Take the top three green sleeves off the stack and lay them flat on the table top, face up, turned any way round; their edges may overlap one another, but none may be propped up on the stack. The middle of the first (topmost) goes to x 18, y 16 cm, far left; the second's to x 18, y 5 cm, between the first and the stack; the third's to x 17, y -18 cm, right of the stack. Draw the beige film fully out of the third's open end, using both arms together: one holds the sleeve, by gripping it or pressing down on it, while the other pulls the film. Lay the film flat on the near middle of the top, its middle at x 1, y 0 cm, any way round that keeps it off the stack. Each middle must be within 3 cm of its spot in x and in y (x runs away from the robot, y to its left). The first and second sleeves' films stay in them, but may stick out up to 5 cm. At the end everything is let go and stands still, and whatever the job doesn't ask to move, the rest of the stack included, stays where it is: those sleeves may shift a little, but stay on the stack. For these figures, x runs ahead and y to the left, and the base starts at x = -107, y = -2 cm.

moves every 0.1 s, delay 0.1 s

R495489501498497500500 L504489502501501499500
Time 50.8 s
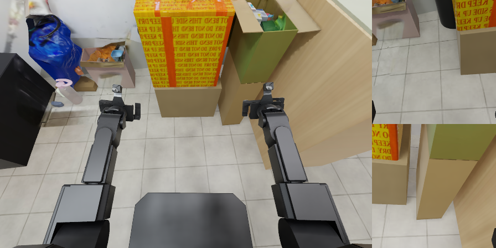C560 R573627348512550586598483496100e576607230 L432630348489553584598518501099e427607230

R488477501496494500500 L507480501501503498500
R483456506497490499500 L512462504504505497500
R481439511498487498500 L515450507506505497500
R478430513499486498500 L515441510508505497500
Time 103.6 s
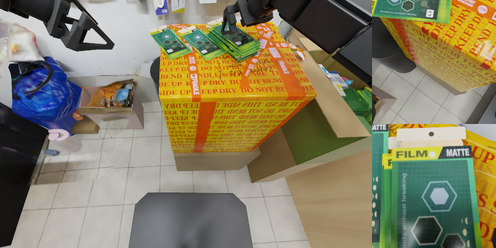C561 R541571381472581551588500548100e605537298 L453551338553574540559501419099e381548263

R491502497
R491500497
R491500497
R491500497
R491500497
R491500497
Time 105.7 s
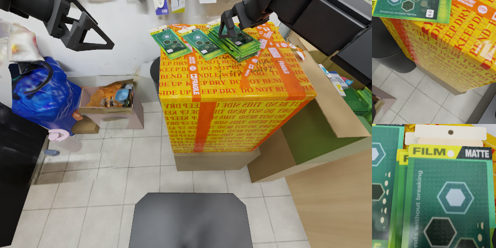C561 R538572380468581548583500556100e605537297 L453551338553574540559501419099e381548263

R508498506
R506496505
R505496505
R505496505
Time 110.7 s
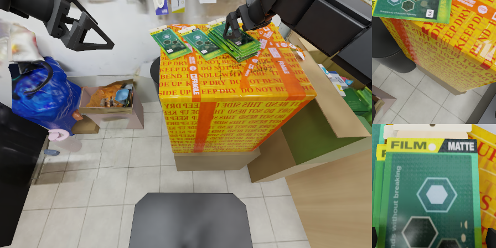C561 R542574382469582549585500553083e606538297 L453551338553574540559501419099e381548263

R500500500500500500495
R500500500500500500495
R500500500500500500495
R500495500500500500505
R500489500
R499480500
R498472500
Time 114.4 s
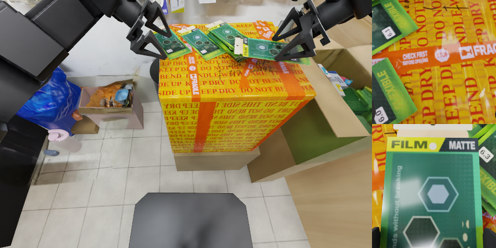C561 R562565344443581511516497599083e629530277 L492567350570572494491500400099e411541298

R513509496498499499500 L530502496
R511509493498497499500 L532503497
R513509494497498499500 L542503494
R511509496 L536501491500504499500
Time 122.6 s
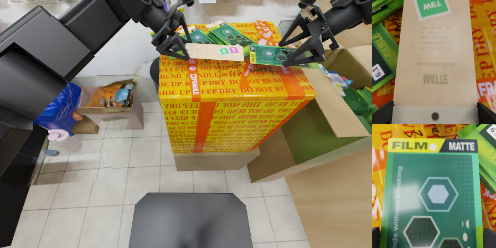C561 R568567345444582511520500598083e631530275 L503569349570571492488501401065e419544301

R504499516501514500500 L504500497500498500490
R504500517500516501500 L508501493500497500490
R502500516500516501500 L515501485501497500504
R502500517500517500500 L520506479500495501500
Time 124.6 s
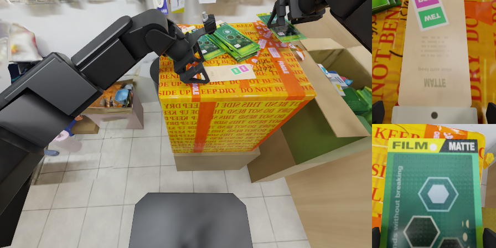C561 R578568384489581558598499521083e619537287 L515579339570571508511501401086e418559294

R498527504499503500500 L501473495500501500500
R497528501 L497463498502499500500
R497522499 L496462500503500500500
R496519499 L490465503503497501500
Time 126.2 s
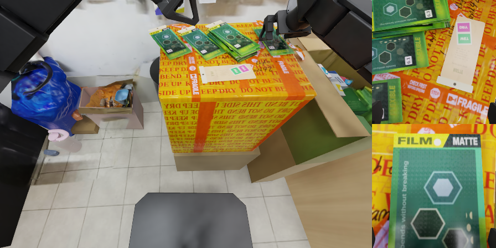C561 R576576383490582556598499518093e617541287 L502543345560576525538500407087e407532298

R506457497508500501500e511495491 L503505495e497485500
R506464495508500502500e510499490 L498502497501501503500
R502469495508500503500 L500499498
R503480493505500501500 L502500499
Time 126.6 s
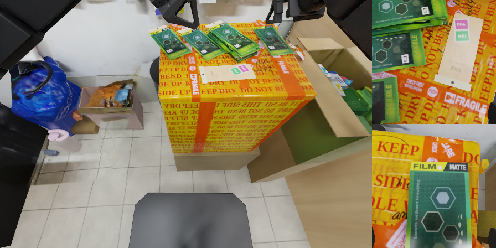C561 R577563383489577563598500518093e619539286 L502544344560577524537500407087e407529298

R504486495504500501500
R504486496504500501500 Le497486500
R505486495504500501500 Le497485499
R505486495504500501500 L497501501
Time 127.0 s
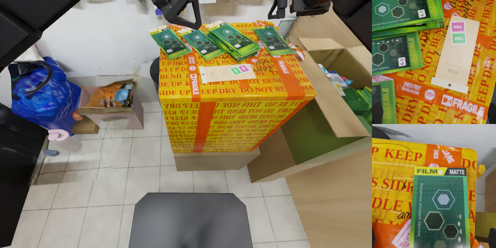C561 R576559382488574566598500518093e621539285 L503544344560577524536501407087e406527298

R505487495504501501500
R504487495504501501500 L501502499
R503488495504500500500
R505490497503500500500 L500502499
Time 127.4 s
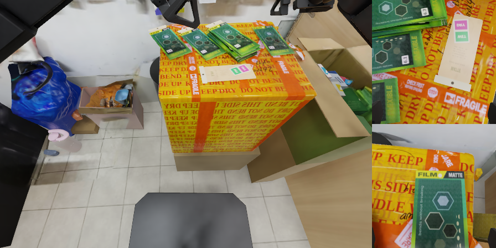C561 R576557381488572568598500518093e622538284 L503544344560576524536500407087e406526297

R505493497
R506494498
R505494498
R505494498
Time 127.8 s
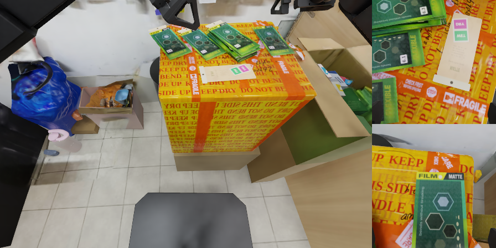C561 R576556381488572569598500518093e622538283 L503544344560577523536500407087e406525297

R505494498
R504496498
R501498498
hold
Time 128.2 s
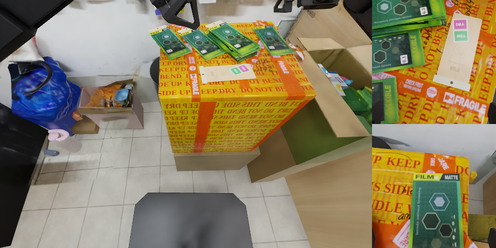C561 R578555381488571570598500517093e623538283 L503544344560577523536500407087e406525297

hold
hold
hold
R494504503499497499489
R488509506497493499489
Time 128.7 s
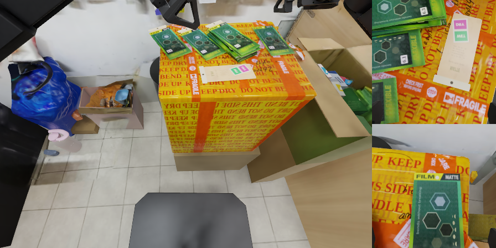C561 R577555380487571569598499519087e622538283 L503544344560577523536500407087e406525297

R478516512495490499475
R475520518493489498481
R477514514495492499491
R476511515496492500482
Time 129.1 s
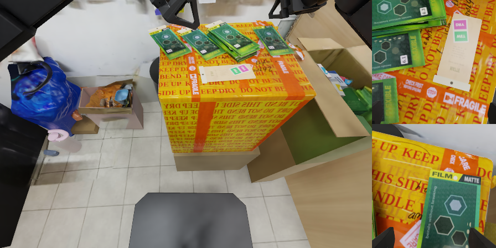C561 R570561384479575563594499533061e619538287 L503544344560577523536500407087e406525297

R474514515495488498482
R482511515495494499491
R480512513496494499487
R481513512496492498487
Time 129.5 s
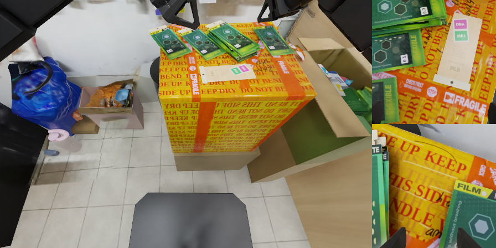C561 R563566387473579555589499546036e613538292 L502544344560577524536500407087e406525297

R485511511496495499493
R486511509498497500494
R491512507499497500493
R492514507498498499500
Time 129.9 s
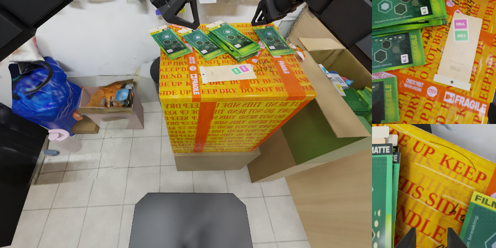C561 R560570389470580552586499551021e610537295 L503544344560577523536500407087e406525297

R491514506497498499500
R490510504
R492508504
R494508503
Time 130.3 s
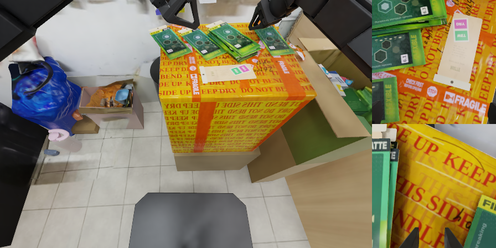C561 R559573390469581550585500552021e608538296 L503544344560577523536500407087e406525297

R494510502
R493512502
R493514501
R493514500
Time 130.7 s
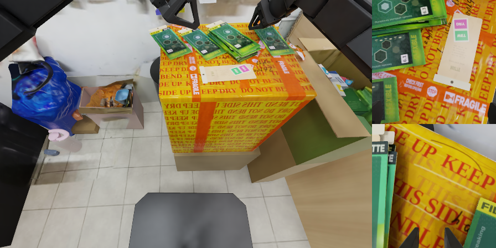C561 R559574391469580551585500552021e608538296 L503544344560577523536500407087e406525297

R493511500
R494508501
R494507501
R495504501
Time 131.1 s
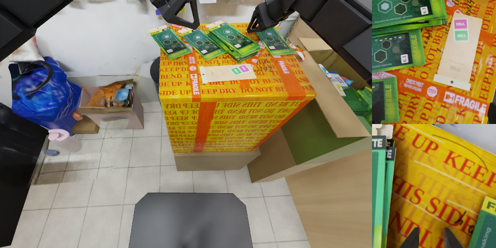C561 R557577391469581549585501553021e607539296 L503544344560577523536500407087e406525297

R498502501
hold
hold
hold
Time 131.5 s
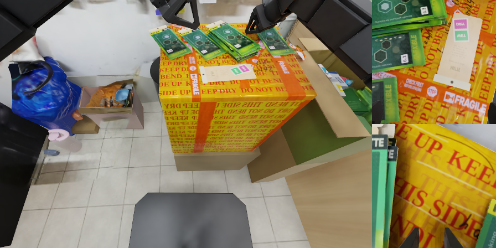C561 R557577391469582549585500553021e606539297 L503544344560577523536500407087e406525297

hold
R497500498
R494501496
R490501494
R486502491
R484502489
R484501489
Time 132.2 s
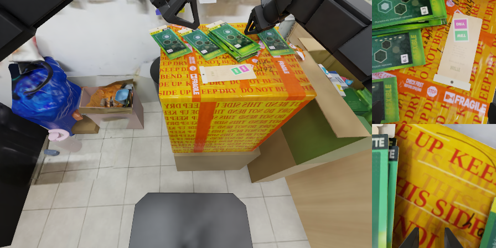C561 R555578390470582549586500551021e606540296 L503544344560577523536500407087e406525297

R487501491
R489500492
R489501492
R489501492
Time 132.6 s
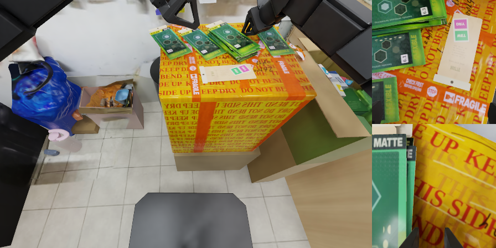C561 R553578388470582550586500551021e606541296 L503544344560577523536500407087e406525297

R489501492
R490501493
R491501494
R493501495
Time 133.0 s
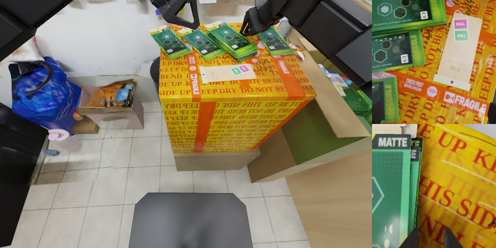C561 R551578387470582550586500551021e606541296 L503544344560577523536500407087e406525297

R493502495
R494502495
R495501496
R498500498
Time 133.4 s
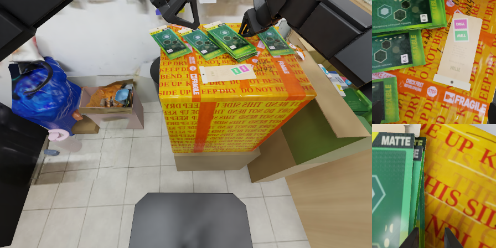C561 R550578386470582549585500552021e606542296 L503544344560577523536500407087e406525297

hold
hold
hold
R504492503
R509483505
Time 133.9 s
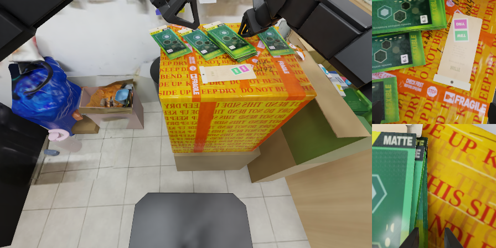C561 R549578386469582549585500553021e606541296 L503544344560577523536500407087e406525297

R516466507501501500516
R521450509502502501516
R522442510503502501525
R528443510503503501517
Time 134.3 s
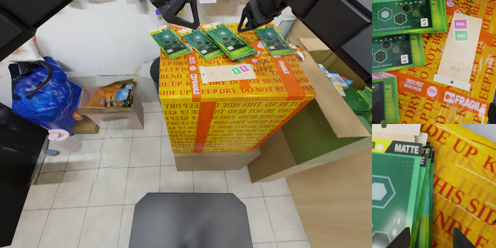C561 R550567385469583546583500556043e607537297 L503544344560577523536500407087e406525297

R526456506502503501518
R524465506502504501510
R519478505502503501506
R516485506502503501500
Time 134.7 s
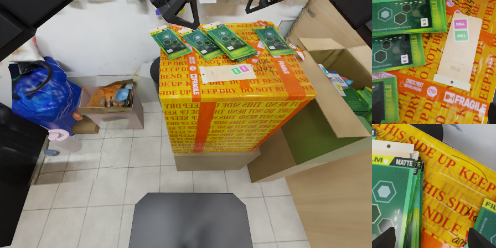C561 R553556386469583547583499556060e608531297 L503544344560577523536500407087e406525297

R515489505501503501500
R515489505501503501500
R515489505501504501500
R515489506501504502500
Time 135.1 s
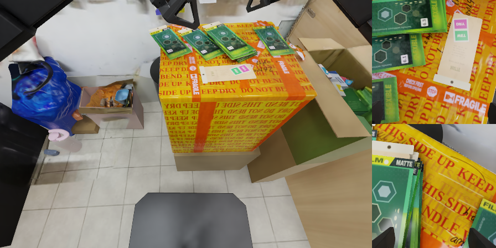C561 R554556386469583547583499556060e609531296 L503544344560577523536500407087e406525297

R513491504501503501500
R508496503
R502499501
hold
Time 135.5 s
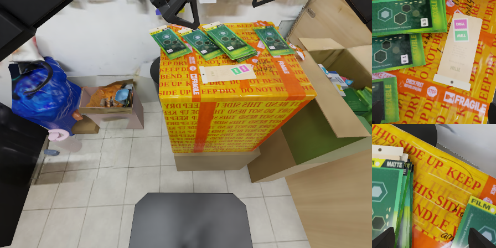C561 R557554387469582548584500554060e610530296 L503544344560577523536500407087e406525297

hold
hold
hold
hold
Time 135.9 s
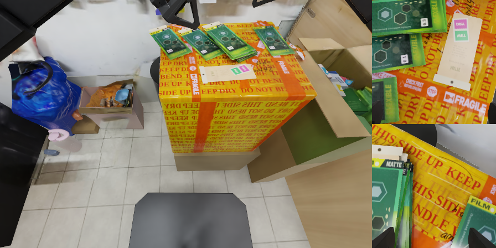C561 R557554387469582549584500554060e610530296 L503544344560577523536500407087e406525297

hold
hold
hold
hold
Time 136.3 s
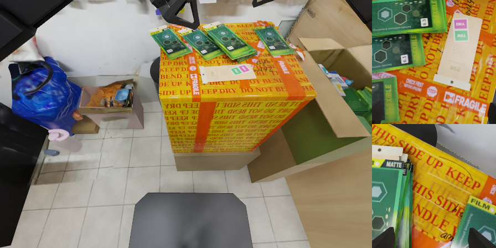C561 R557554387469582549584500554060e610530296 L503544344560577523536500407087e406525297

hold
hold
hold
hold
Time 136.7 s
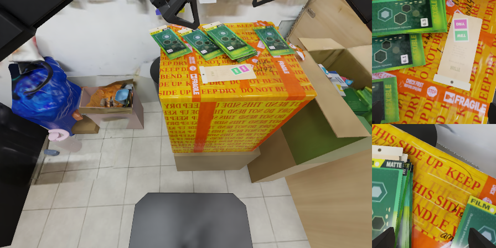C561 R557554387469582549584500554060e610530296 L503544344560577523536500407087e406525297

done
